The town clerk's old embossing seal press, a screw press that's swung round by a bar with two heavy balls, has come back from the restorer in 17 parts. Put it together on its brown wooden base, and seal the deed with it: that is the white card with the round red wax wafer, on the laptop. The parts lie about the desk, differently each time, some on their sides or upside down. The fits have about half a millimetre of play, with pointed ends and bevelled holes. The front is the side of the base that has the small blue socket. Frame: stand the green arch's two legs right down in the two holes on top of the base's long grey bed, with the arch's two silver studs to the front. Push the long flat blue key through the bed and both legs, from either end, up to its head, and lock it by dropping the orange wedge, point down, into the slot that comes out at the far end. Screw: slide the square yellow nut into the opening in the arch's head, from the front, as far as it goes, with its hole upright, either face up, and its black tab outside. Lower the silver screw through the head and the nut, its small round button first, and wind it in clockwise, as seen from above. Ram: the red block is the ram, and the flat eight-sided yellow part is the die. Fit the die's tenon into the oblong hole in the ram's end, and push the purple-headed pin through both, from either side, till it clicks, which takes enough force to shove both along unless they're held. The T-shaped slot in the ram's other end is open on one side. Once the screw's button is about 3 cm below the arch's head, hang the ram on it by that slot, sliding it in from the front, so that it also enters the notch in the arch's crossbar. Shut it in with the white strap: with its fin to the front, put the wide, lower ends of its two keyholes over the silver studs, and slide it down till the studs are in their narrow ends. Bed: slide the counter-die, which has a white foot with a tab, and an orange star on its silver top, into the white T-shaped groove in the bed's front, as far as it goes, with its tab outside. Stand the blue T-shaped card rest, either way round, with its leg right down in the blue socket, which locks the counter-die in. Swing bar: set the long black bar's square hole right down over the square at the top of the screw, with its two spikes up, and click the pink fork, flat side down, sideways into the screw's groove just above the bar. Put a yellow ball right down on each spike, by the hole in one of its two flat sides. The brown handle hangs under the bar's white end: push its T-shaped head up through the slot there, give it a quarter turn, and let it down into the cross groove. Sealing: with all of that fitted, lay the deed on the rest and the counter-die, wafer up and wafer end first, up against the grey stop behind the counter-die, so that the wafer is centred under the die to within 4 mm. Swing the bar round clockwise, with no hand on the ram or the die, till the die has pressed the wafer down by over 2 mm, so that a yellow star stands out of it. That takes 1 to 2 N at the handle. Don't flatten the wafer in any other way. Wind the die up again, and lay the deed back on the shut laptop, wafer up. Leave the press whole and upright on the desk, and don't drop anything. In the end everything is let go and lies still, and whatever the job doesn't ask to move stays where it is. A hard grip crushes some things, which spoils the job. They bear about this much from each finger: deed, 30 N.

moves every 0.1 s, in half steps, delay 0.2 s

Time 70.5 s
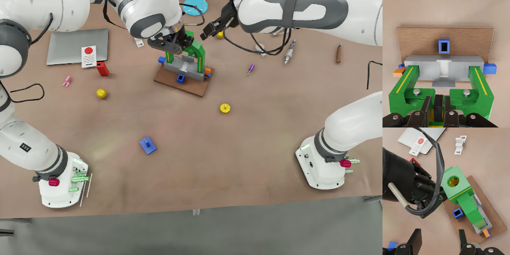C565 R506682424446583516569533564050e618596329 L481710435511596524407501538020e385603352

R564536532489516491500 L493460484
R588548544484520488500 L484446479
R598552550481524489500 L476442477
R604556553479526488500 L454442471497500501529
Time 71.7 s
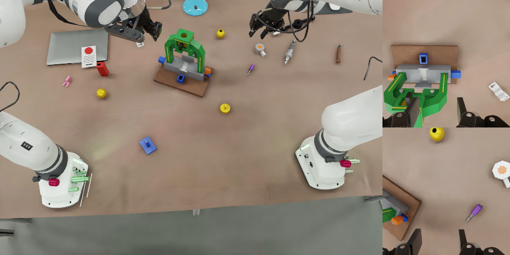C565 R562712452471596502595529510050e616597349 L453682424511596524407501538050e365595321

R605554554479526488500 L493500492e485500503
R604554553480526486500 L499502495e485500510
R603554550480524486500 L498502496
R603556550478524485500 L498502496
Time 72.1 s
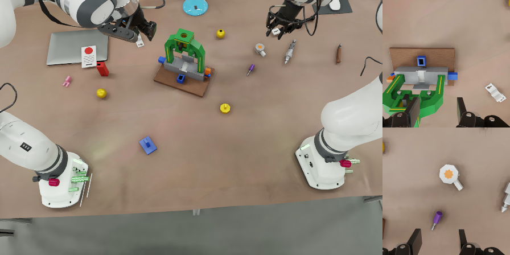C565 R585724463478597491597520487050e619600366 L450680422511596524407501538050e362595319

R606556552477524487500 L499500495
R593556547481522489500 L498500496
R581554540483520490500
R554550522489514491500
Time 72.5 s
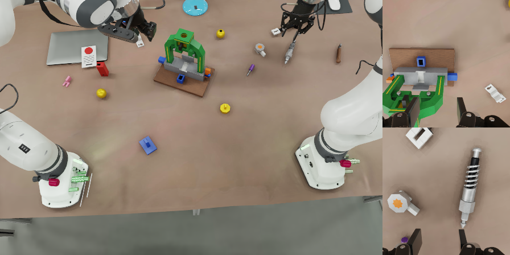C565 R607737473484597480594508467050e623608383 L450681422511597524407501538050e362594319

R536544514492510493500 Le489500512
R516530505496504495500 Le486500513
R508520502
R500508500
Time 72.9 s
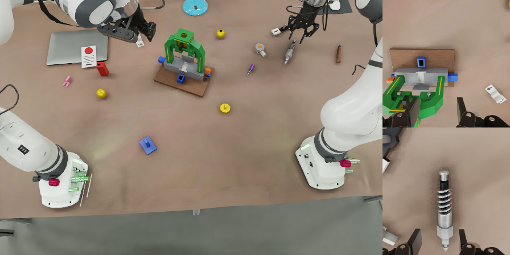C565 R617746477486595474590501457050e625616393 L450681422511597523407502538050e361594320

hold
hold
hold
hold
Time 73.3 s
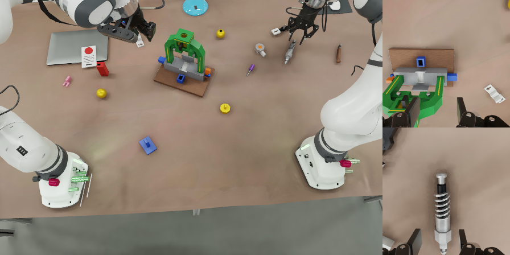C565 R618748477487595472590500457050e626618395 L450681422511597524407501538050e360594320

hold
hold
hold
hold
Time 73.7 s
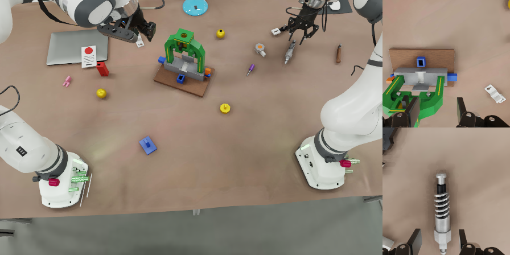C565 R618749477487595473590500457050e625617395 L450681422511597524407501538050e360594321

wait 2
R498506499
R498514496
R495530493
R494542490502502501500
R493546489
R493542489
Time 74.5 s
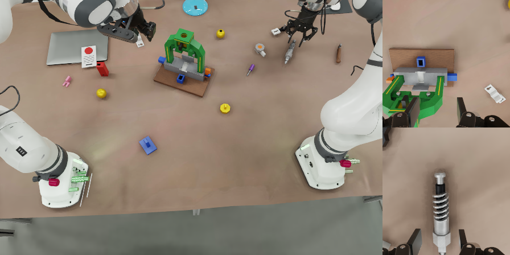C565 R618752476488595473590500457050e625618396 L450681422511597524407501538050e360594321

R491536492
R491534495
R493524496
R497514498
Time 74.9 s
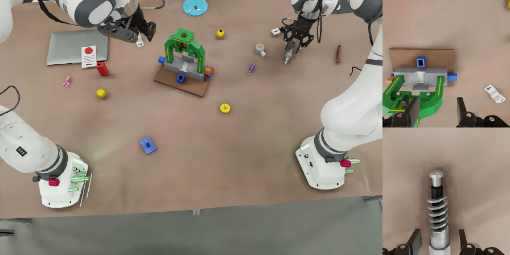C565 R617761473488596473590500457050e625620398 L450681422511597524407501538050e360594321

R497506501501500503460
R497504501499500502460
R497502501499500502460
R497500501500500500463
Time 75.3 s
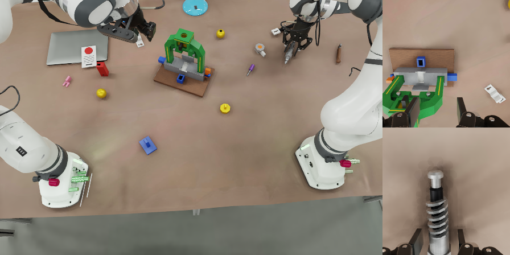C565 R616763473487596474590500457047e625621399 L450681422511597524407501538050e360594321

R497500501500500500472
R497500501500500500475
R499500502500500500475
R500500500500500500475
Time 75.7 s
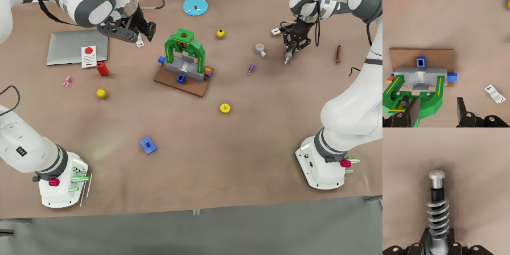C565 R616764472487596474590500457025e625621399 L450681422511597524407501538050e360594321

R502494501 L504498498500494500500
R503486499 L506494494498486499500
R499470497 L514486487495470497500
R496458495 L520480486494458494500
R481444489495500504490 L526474483495448493500
R471438483492500507490 L528472479493438492500
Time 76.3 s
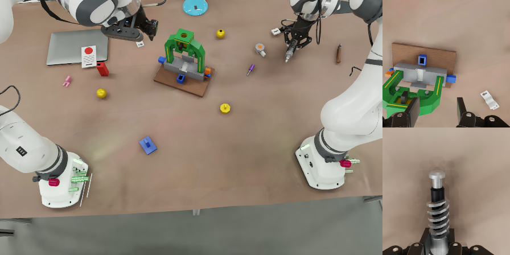C565 R616760473487596474590500457025e625620397 L452679420509597523402504521050e361594321

R443432474487498511490 L528468479493434492500
R426432469484498516490 L530466480495434493500
R405432461480498519490 L530468480495432493500
R401430459477498519490 L529470478498432492500
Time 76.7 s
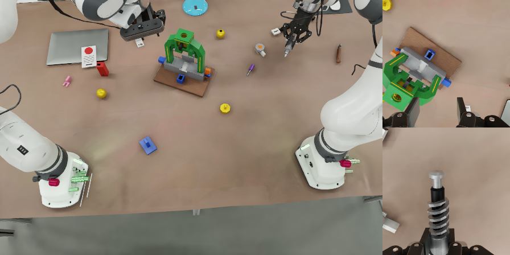C565 R607747468482593467591503458025e624615392 L458672416506597522404511474050e364594321

R399428456476496521490 L530468480500432493500
R399428456476496521490 L528470479500432493500
R401430455477498519490 L530468480501434491500
R400430454477498519490 L530470480501434491500
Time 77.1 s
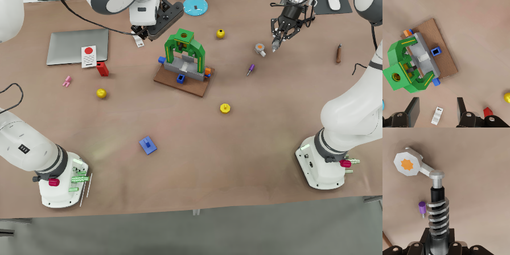C565 R589734461472584454591508459025e622614390 L463667412502598522427516434050e367595322

R398428453476496521490 L529470478503432490500
R401428452476496521490 L530470480505432491500
R402430453477498519490 L529470482505434491500
R402432450477498519490 L528470479505434491500
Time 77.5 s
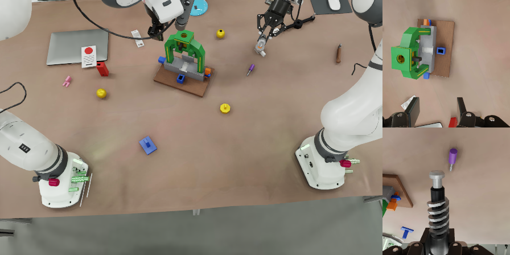C565 R565717449461568438590515459025e619613390 L471659407497597523477522405050e372595326

R403430449476498521490 L530468480508434491500
R402430450476498521490 L528468479509434489500
R402432450476498521490 L528470479509434489500
R403430449479496520490 L527470481509434489500
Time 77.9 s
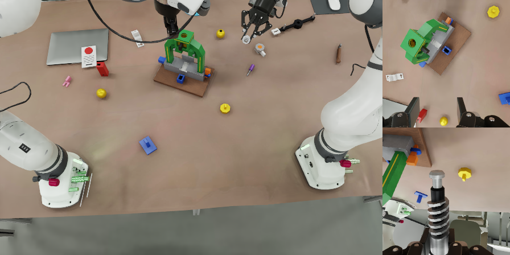C565 R544703438453550427588521458025e616614390 L476653403493597525529526408050e376596330

R404430447479496520490 L531470479510434490500
R405428445477498519490 L529470478511434488500
R405430445475498520490 L528470479512434486500
R407432444476498521490 L528470479512434486500
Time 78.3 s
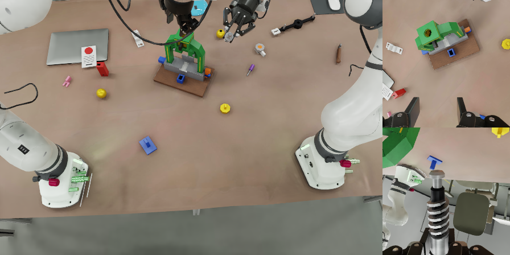C565 R523688426449530419586527457025e613615391 L482647399488595528572527437050e382598335

R407430444476498521490 L528470479514436487500
R407428444477498519490 L529470478514436487500
R413436443478498518490 L523478481514442487500
R419444444482498515490 L517486487511450488500
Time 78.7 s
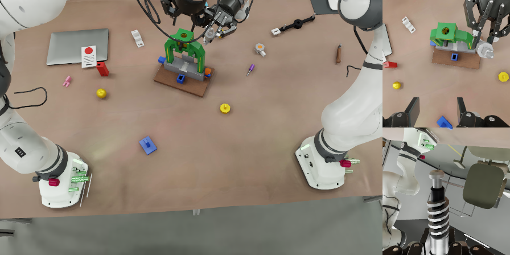C565 R504673414448508415582532453025e609616391 L488641395483594531596522484050e390601340

R436460451487500511490 L512502495508464491500
R451470458491500508490 L505512499506476494500
R472484472495500504490 L500516504504488498500
R485492482 L498514503
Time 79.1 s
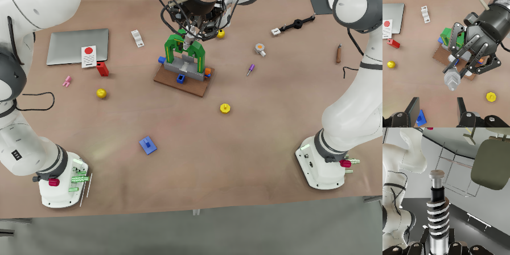C565 R488663402450493414580534451025e604617391 L491639393480593532597515518050e396604342

R494496494 L497506501
R498496499
hold
hold
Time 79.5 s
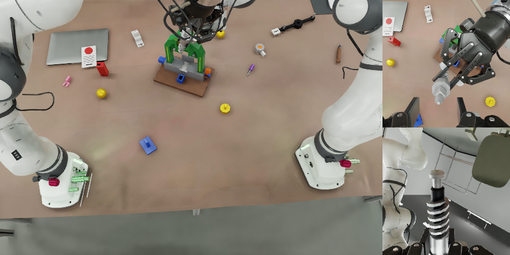C565 R485661399450492414580535451025e603617390 L491641394479592533597514522050e396604342

hold
hold
hold
hold
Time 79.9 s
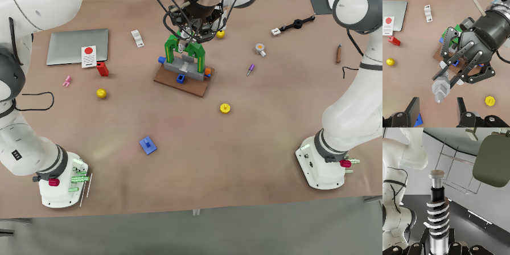C565 R485661399450492414580535451025e603617390 L491641393480592533597514522050e395604341

hold
L498506503
L499514506
L495530513501498498500
L493540517
L488544516
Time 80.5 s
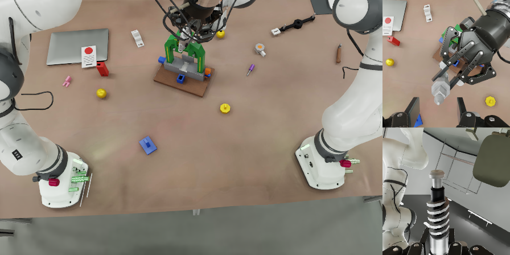C565 R485661399450491414580535450025e603617390 L491643394480592532597514522050e394604341

L491540516
L493534512
L493532512
L495522509
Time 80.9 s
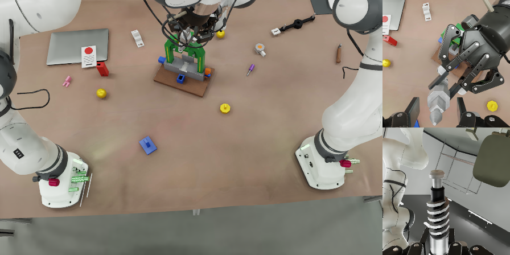C565 R485661399450491414580535450025e603617390 L489651397480592533597513522050e391602341

L497514505
L499504502499500497460
L500502500499500497460
L499500502500500500460
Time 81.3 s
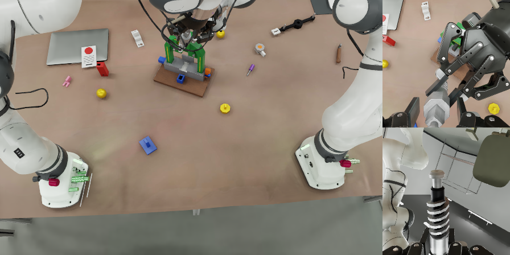C565 R485661399450491414580535450025e603617390 L488656399480592533597513522048e390601340

L500500500502500501463
L500500500500500500469
L500500500500500500469
L500500500500500500469
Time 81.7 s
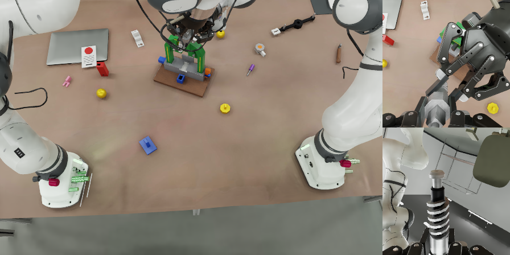C565 R485661399450491414580535450025e603617390 L488656399481593532597512522031e389601340

R500500500500500500514
R500500500500500500512
R503500506500500500512
R506502510
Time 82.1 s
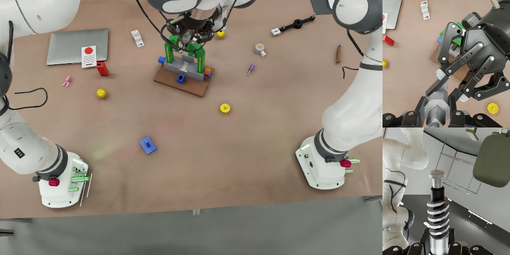C565 R485661399450491414579535450029e603617390 L488657399481593533597512522031e389601340

R515504522
R520506533
R528508544
R532510548502498501500
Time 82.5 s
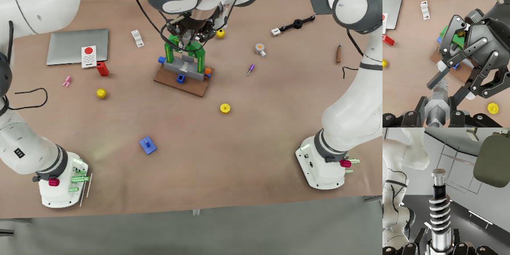C565 R486661401450492414579535450037e603617390 L488657399481593533597512522031e389601340

R539522536513498498500 L498500499
R543530525521496496500 L496500495498498499490
R553548500535494492513 L491500504498486496490
R559564486545492489513 L488502514499476495490
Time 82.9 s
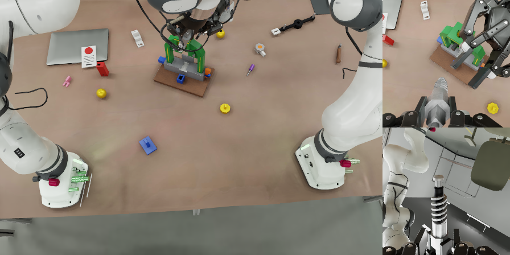C565 R494664411450497413580537452037e605619393 L488657399481593532597512522031e389601340

R565582471558490487510 L491506536496462491490
R568586463564490486500 L496508551495452485490
R570592459565490484500 L497508570491444483490
R572592459564490486500 L497508574492440482490
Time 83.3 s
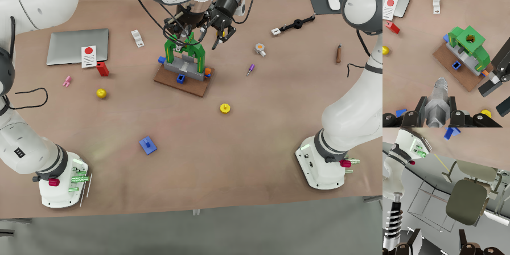C565 R507678408457532415586544473050e608610382 L486657404480594526590506544031e389602342

R573594461564490486500 L501508574493438484490
R573592461565490487500 L501510574493438484490
R570590462565490487500 L501510574492438482490
R570590462564490486500 L500508576492438482490
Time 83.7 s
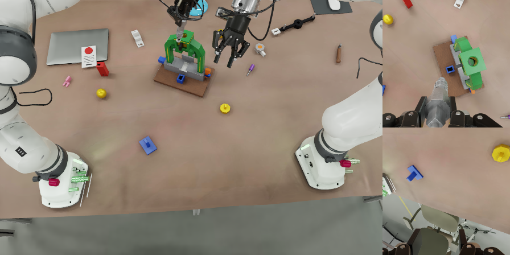C565 R522696400468572438591541500050e611599356 L485659420484598513561499579031e394607352

R560578468554492487500 L499508573494440483490
R552568474546492487500 L504514569493442484490
R533544487532494493500 L503526555495454485490
R523530492521496496500 L502532545495464488490
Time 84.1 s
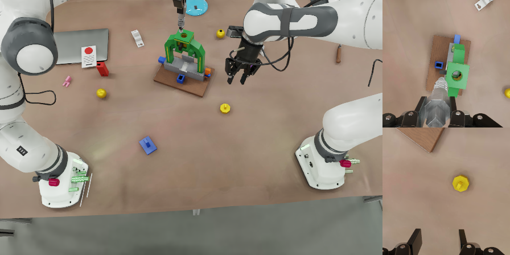C565 R535713393480594472594527521050e615597327 L484661436493600503518498598031e397613361

R510512499507498500500 L502540524497478494490
R503504502 L502542513498490496490
L502534504
L500522500
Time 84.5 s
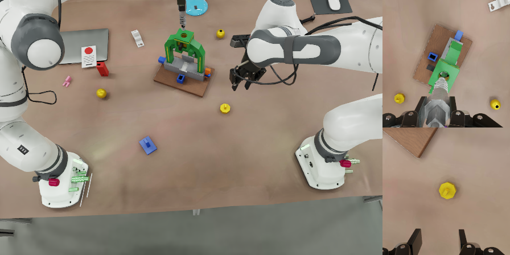C565 R539717391483597484594521526050e617599317 L484667444500600499496501600031e397616366

L497506498
hold
hold
hold
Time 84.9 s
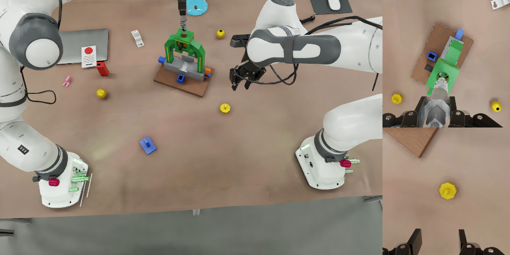C565 R539717391482597484594521527050e617599318 L485672445500600499494501600031e396615365

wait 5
L500504500
L500508500502500501490
L500512500
L500514500502500504490
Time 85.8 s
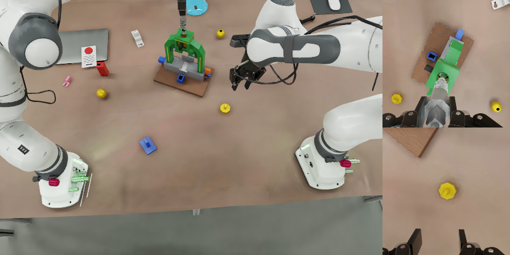C565 R539718391483597484594521527050e617598318 L484673445501600499494501600031e396615365

L499512502
L501512503
L501514503
L499512502
